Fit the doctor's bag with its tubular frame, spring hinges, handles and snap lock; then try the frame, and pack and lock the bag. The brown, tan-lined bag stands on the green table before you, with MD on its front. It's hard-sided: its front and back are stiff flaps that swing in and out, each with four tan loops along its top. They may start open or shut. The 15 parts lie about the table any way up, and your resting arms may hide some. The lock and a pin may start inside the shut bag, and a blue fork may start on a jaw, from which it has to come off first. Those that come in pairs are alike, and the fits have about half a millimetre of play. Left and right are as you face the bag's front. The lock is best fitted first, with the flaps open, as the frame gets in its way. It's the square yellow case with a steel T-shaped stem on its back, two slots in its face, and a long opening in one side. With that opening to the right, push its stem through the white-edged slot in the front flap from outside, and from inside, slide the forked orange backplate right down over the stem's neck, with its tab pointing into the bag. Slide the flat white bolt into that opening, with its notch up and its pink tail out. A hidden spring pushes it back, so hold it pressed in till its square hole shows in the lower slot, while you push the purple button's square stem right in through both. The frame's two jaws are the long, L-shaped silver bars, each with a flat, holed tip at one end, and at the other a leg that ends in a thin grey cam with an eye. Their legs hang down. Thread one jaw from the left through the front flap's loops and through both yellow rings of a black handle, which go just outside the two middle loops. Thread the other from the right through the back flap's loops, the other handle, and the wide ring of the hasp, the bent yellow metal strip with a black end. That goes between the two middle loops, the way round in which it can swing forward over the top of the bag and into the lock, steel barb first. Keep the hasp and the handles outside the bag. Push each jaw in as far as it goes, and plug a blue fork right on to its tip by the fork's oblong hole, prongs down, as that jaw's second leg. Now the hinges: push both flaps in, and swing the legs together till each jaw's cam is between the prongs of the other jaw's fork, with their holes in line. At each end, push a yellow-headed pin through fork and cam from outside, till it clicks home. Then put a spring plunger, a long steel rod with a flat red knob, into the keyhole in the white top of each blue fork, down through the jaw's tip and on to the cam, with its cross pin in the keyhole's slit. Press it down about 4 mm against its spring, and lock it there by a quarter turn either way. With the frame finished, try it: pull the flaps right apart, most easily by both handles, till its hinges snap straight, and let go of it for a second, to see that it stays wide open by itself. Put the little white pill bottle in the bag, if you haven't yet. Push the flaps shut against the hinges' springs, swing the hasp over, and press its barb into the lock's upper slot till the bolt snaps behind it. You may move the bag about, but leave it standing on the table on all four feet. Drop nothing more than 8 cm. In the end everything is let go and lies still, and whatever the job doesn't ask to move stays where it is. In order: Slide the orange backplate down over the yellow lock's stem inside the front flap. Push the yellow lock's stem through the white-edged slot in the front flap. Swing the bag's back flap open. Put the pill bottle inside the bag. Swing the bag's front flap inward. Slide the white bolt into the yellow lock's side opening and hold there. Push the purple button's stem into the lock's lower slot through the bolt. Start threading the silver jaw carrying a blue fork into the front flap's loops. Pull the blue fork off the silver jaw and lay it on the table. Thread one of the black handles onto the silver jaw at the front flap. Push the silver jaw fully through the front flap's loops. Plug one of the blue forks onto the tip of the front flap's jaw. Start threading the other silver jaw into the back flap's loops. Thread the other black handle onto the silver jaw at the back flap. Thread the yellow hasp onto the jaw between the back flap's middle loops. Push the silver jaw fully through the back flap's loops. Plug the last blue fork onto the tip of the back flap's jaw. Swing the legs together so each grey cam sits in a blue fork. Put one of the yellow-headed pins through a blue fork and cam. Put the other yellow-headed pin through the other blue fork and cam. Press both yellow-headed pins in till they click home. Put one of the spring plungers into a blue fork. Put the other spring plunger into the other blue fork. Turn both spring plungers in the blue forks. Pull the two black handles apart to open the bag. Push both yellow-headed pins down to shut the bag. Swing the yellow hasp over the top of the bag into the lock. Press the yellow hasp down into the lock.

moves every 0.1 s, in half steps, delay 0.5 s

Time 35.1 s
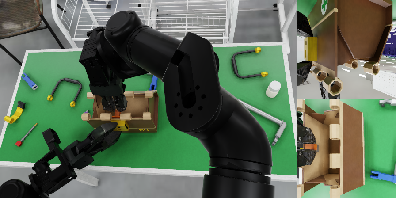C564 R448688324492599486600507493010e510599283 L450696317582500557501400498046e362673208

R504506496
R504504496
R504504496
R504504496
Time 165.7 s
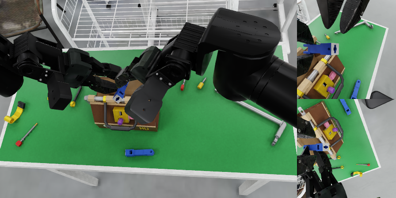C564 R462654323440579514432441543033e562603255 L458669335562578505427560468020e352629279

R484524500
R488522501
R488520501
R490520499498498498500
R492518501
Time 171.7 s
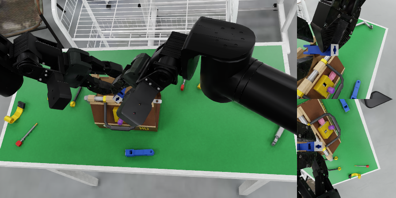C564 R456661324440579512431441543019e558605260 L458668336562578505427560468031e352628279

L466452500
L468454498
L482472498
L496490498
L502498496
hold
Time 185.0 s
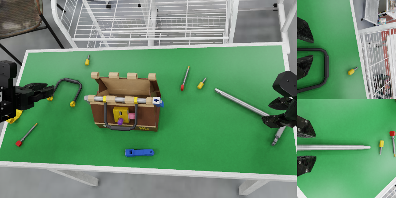C564 R557712325463587532557494582035e576618227 L378713363522575563594500467029e333640251

R498508502 L505508506
R500508502 L502508504
R498510504 L503510506
R498510504 L505510506
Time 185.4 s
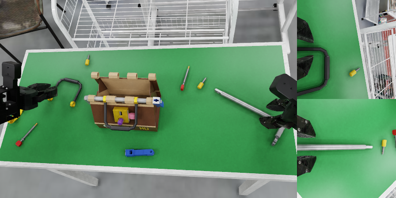C564 R557716326464587533558493581035e575619228 L379716365522575563594500467029e335642252

R500506502 L504506504
L502500504
R500500500502500500465 L502500502502500500471
R500500502502500500465 L502500502502500500471
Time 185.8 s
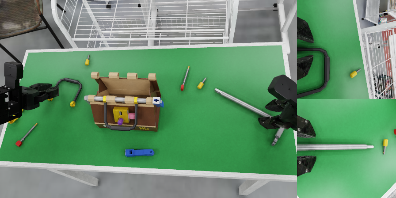C564 R556718326463587533558493581035e575620229 L379718366522575563594500467029e336643252

R502500500500500500473 L502502500500500500479
R502500500500500500487 L500500500500500500493
R502500500500502500487 L500500500500500500493
R502500500500502500487 L500500500500500500493
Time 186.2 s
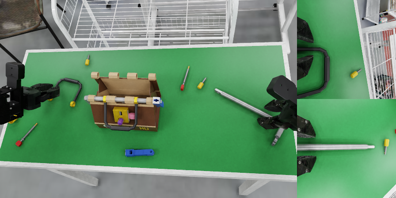C564 R556719326463587534558493581032e574621230 L379719366522574563594500467025e336644253

hold
hold
hold
hold
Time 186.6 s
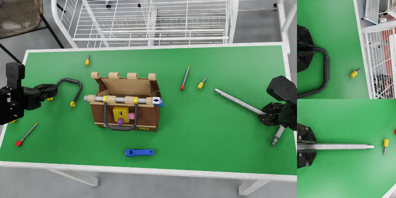C564 R556719327463587534558493581014e575620229 L380719366522574563594500467008e336644253

R506470495 L499472492
R509442491 L496442484
R500418504510494497490 L507412487498498500493
R487414512515488494490 L520406486494496499493
R476438517519486494490 L538410502494496499493
R468460522521486494490 L540426512492494501493
R464474520519486494490 L550434514492494499493
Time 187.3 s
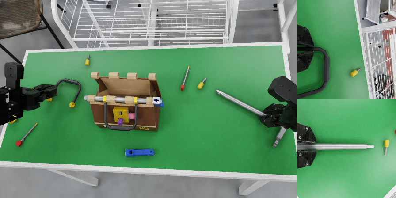C564 R557716325464587533558494581014e575619228 L379716365522575563594500467008e335642252

R475482513512490497490 L530454515
R478482515514490496490 L530454513496496498493
R474478519517488494490 L535452506490494499493
R466476520519486494490 L548434515490494497493
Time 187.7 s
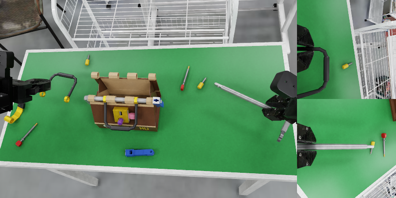C564 R554702327465584541551481584014e577614222 L385699362519579558596498471008e335638256

R475482513514490496490 L528458513494494499493
R477484513514490496490 L535468510494496499493
R474480517517488494490 L551470504490494499493
R466476518519486494490 L567458508490494499493
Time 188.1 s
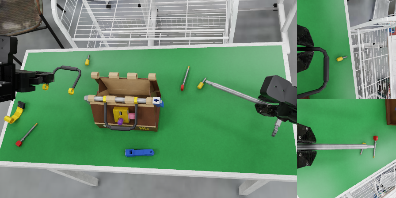C564 R549699330465581546544471585014e578614220 L392689363518582554597496475008e341638265

R479484510512492497490 L539474508494496501493
R479484510512492497490 L543490505494496501493e521480524
R474480517517488494490 L559498501492492499493e529482527
R464476518519484494490 L576498499492494501493
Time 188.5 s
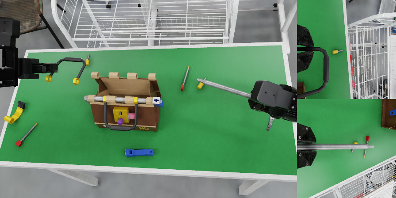C564 R544696333464577553536460584014e578614220 L401681364516586549598494479008e349636273

R475486511511490495490 L548500500494498501493
R475484513512490497490 L548500500496498498493
R472478517517488494490 L559500501496496500493e529482521
R466476520519486494490 L580500497494498499493e537478526
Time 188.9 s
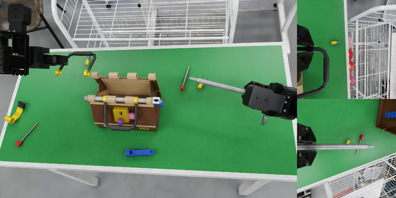C564 R539692336463573558528450582014e578614219 L411677365514588545598492484008e356633279

R473484511512490497490 L546500501
R473486511512492497490 L544502501
R471484513514492496490 L549502502
R467484512512490497490 L556500498e526482515
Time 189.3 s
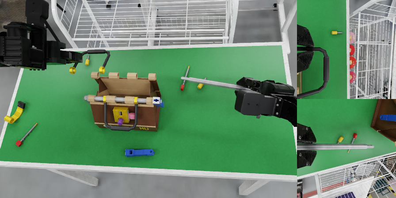C564 R535689339461568562520440578014e578614220 L423677365514590542599491487008e362632284

R475488511510492497490 L540500501e514476513
R479488508508494497490 L530500503
R487492506506496499490 L520500500
R485494506 L510508501
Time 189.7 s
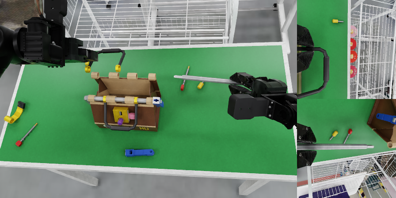C564 R529686341459563566513433573014e578614221 L434677364513590540599491487008e368629287

R482496504 L504514502
R480496502 L506518499e494488503
R482496504 L506518499e494486503
R483496506e498512504 L502514502
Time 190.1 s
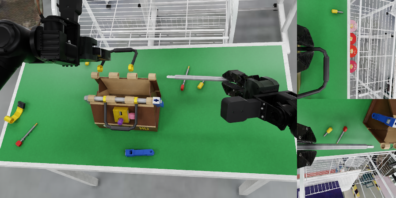C564 R526684342458561567509429570014e577615222 L441677364513591540599491487008e371627289

R483494506e498512502 L504514502
R485492506 L506514499
R490492503 L504510500
R494494503 L502504500
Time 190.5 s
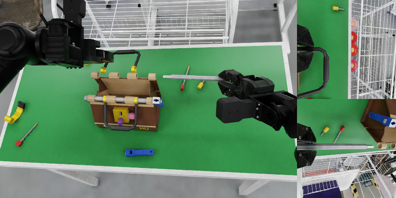C564 R523685343458561567509429570014e577616223 L441680364513591540599491487008e371627289

R498494504
R500494504
R500494504
R500494504
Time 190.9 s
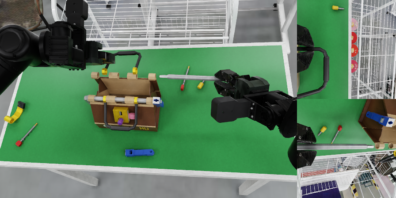C564 R521685343458561567509429570014e577617223 L442682364513590541599491487008e371627289

R500492504
R500492504
R500494504
R500494504
R498494504
R498494504
R498494502
R498494502
R498494502
R498494504
R498494504
R498494502
R498496502
R498496502
R498496502
R498496502
R498496502
R498496502
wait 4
L500502500496500502493
L500502500493502505493
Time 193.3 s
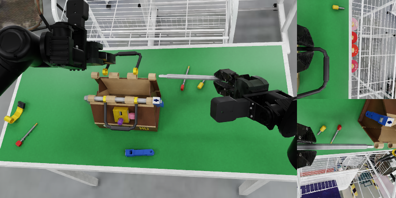C564 R521684343458560568509429569014e577617223 L442683364513590541599491487008e372626289

L498504500494502505493
L496508502
L496512498
L500512496e492492501
L500510496e492490501
L496502500
L502500500
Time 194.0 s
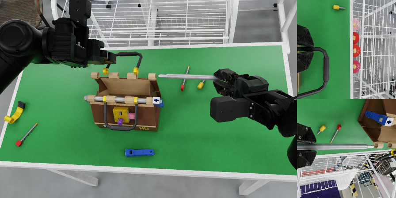C564 R521684343457560568509429569014e577617223 L442683365512592538599493487008e374625290

L506502497
L506502497500500504493
L502502498501500508493
L500502498501500510493
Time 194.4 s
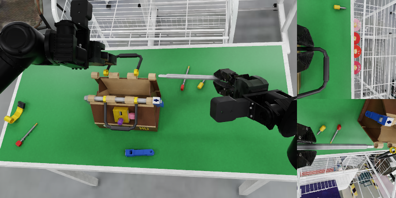C564 R521684343457560568509429569014e577617223 L442685365511592538599493487008e374624290

L500502500501500510493
L500506500501500506493e505484506
L500512498e498486502
L500508498
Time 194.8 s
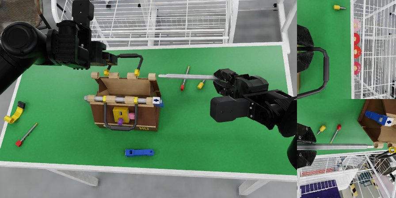C564 R521684343457560568509429569014e577617223 L442685365508592538599496487008e375624291

L500510498
L500512500
L500516498
L500514496
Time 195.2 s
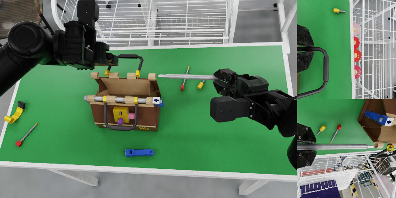C564 R521684343457560568509429569014e577617223 L442686365504592539599501488008e376623291

L500508496
Le498492502
Le498492502
hold
